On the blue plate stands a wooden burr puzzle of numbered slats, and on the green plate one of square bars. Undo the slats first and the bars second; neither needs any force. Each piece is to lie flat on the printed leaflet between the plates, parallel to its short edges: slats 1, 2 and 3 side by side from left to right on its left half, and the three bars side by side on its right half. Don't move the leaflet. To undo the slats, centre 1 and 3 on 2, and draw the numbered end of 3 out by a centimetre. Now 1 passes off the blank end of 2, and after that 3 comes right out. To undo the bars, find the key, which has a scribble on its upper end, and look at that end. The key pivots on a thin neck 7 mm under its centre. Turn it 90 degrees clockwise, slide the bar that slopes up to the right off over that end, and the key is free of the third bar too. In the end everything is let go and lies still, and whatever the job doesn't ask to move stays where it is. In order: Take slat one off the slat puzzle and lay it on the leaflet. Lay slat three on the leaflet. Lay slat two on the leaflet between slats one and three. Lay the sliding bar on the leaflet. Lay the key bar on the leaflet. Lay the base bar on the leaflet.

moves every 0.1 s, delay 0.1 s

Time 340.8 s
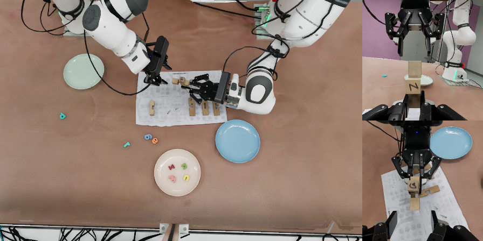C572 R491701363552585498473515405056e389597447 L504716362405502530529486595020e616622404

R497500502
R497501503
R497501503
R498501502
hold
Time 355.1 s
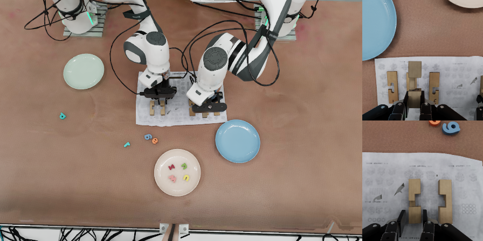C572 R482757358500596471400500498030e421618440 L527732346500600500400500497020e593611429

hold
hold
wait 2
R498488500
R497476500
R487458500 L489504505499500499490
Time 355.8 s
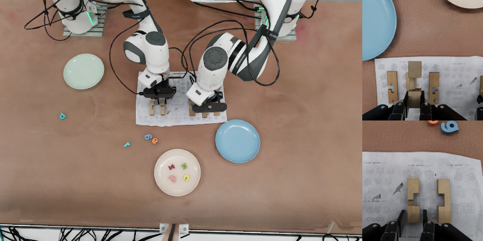C572 R481756359500596472400500499030e419616441 L527732346500600500400500497020e593611429

R476444501 L478508510
R458439502 L458516517497500499490
R444440503 L441524522496500499490
R433450505 L429536521495500499490
R427459507 L423545518494500499490
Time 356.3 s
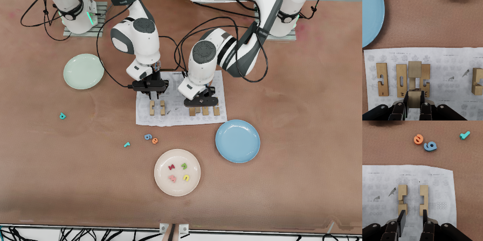C572 R471737358500596472400499499030e407605445 L518734353501600499400501497020e589612430

R426468508 L430554511495499500490
R427474508 L439558506495499500490
R439480507 L456553498496499500490
R450484506 L470546493496500500490
R471489504 L480534490497500501490
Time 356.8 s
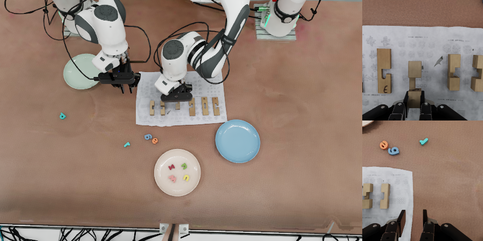C572 R444726360499596473400499499030e387595452 L498750362502600496400502497020e577624430

R487493501 L486524490
R497497498 L488515492
R501499495 L490509493
R502499494 L490507494
R502499494 L491506494
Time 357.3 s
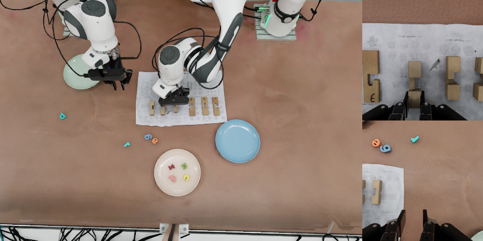C572 R439725362500596473400499499030e381593455 L496756361502600495400502497020e574629428

R502499494 L491507494
R502499494 L491507494
R503499494 L492507495
R503499495 L494507496
R503500497 L496505498
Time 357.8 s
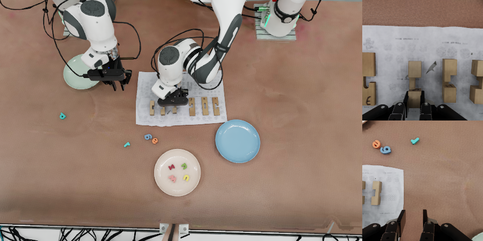C572 R438724361500596473400500498030e381593455 L494757360501600494400501497020e573630428

R503500497 L498502499
R502501498
R501501498 L501497501
R500502498 L501498501
R500502499 L502498502
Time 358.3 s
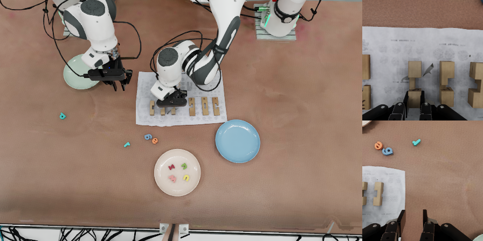C572 R439724360501596472400500498030e381593455 L493758359501600493400501497020e572632428

R500502499 L502498502
R500502499 L502498502
L502498502
L502498502
L502498502
L502498502
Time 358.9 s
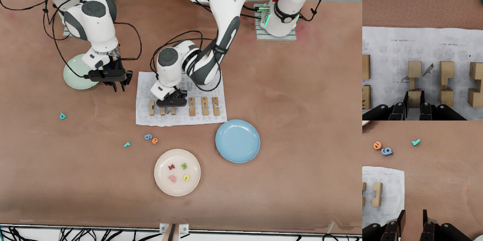C572 R439724360500596472400499498030e381593454 L493758359501600493400501497020e572632428

L502498502
L502499502
L502499502
L503500502
L503500502
L502500502
L501500501500500499514
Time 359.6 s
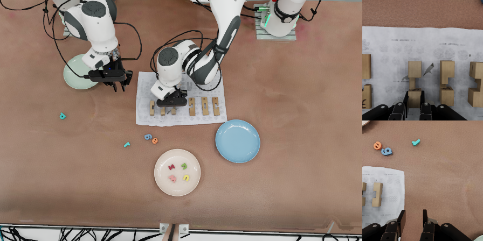C572 R439724360500596472400499498030e382593454 L493758359501600494400501497020e573631428

L500500500500500500511
L500500500500500500511
L500500500500500500505
hold
hold
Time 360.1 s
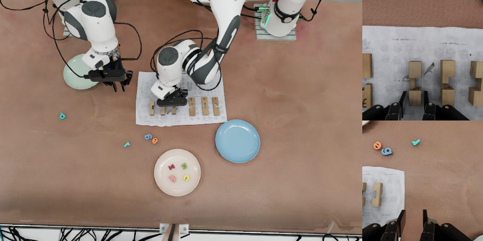C572 R439724360500596472400499498030e382593454 L494758359501600494400501497031e573631428

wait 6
L501486500
L501472500
L505448502
L511429505
L521418509
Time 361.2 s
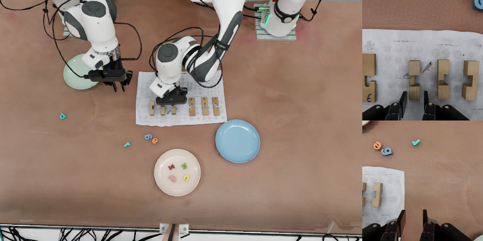C572 R439724360500596472400499498030e382593454 L493750359500600494400500497031e575627429

L529415512
L533429514
L534445514
L525470510
L516489506
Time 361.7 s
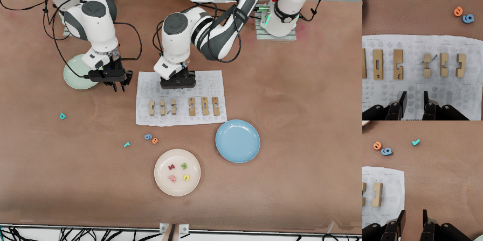C572 R439724360500596472400499498030e382593454 L501722363500600494400500497031e587611436

L507501502
L502505499
L499504497
L498502496
L497502495
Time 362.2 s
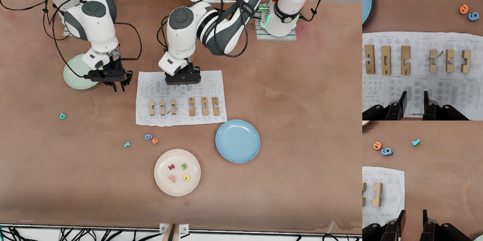C572 R439724360500596472400499498030e382593454 L504720365501600494400501497031e590608438

L497502495
L497502496
L496502496
L496501496
L496500496
L497500497
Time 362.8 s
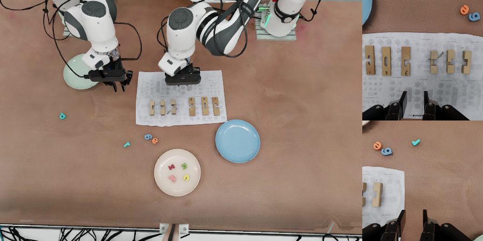C572 R439724360500596472400499498030e382593454 L504720364501600494400501497031e590608438

L498500498
hold
hold
hold
hold
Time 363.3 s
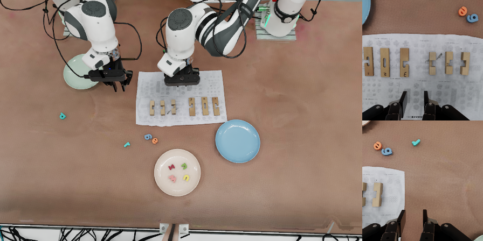C572 R439724360500596472400499498030e381593454 L504720364501600493400501497031e589608438

hold
hold
hold
hold
hold
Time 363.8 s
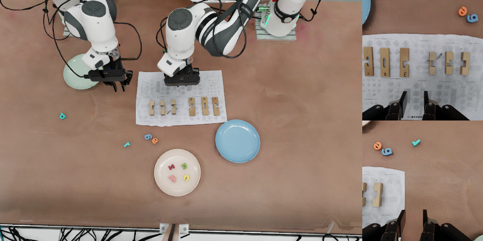C572 R439724360500596472400500498030e381593454 L504720364501600493400501497031e589608438

hold
hold
hold
hold
hold
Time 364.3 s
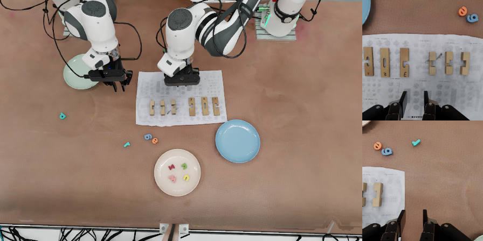C572 R439724360500596472400500498030e381593454 L504720364501600493400501497031e589608438

done
